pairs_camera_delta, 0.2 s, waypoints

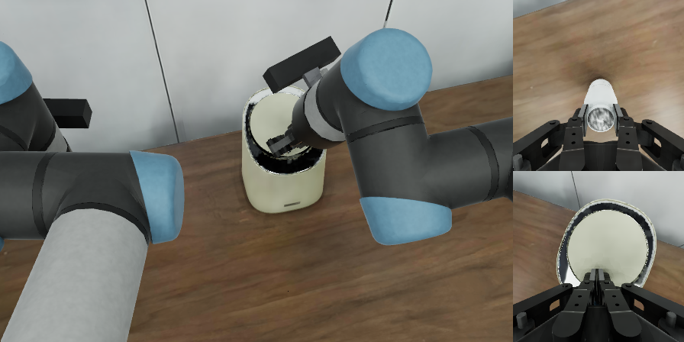R 53 -44 743, -24 17 96, 83 -48 29, 1. L -247 61 706, 0 51 86, 100 1 -1, 29. Camera 780, 0 -52 -86

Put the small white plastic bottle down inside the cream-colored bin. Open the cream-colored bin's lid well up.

R: position x=+11 y=-6 z=-23 rotation rx=+2.8 ry=-5.6 rz=-2.6 grip=-1 | L: position x=+4 y=-14 z=-22 rotation rx=+0.2 ry=-0.2 rz=+0.1 grip=-29
